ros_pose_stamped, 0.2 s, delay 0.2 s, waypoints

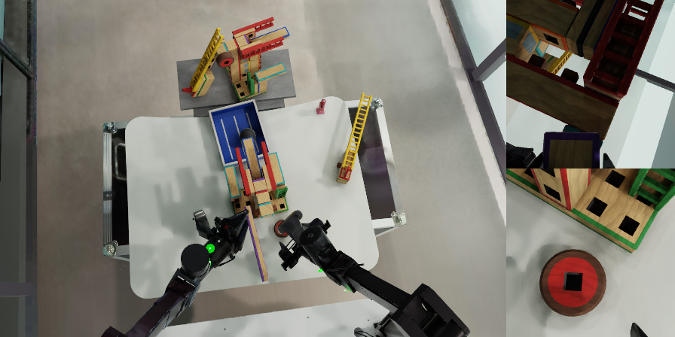R 280 -105 59, 49 33 -81, 55 -83 -1, 75. L 324 17 195, 65 -72 -24, 39 5 92, 31. Camera 150 25 1200, 29 -4 -96, -13 -99 0
right_pose: {position: {x: 0.2805, y: -0.1049, z: 0.0594}, orientation: {x: -0.910, y: -0.274, z: -0.298, w: 0.093}}
right_gripper: {position: 0.0750}
left_pose: {position: {x: 0.3242, y: 0.0173, z: 0.1946}, orientation: {x: 0.679, y: 0.399, z: 0.126, w: 0.604}}
left_gripper: {position: 0.0311}

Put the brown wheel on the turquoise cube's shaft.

right_pose: {position: {x: 0.3030, y: -0.0877, z: 0.0244}, orientation: {x: -0.913, y: -0.268, z: -0.294, w: 0.093}}
right_gripper: {position: 0.0761}
left_pose: {position: {x: 0.3246, y: 0.0177, z: 0.1945}, orientation: {x: 0.679, y: 0.398, z: 0.125, w: 0.604}}
left_gripper: {position: 0.0157}
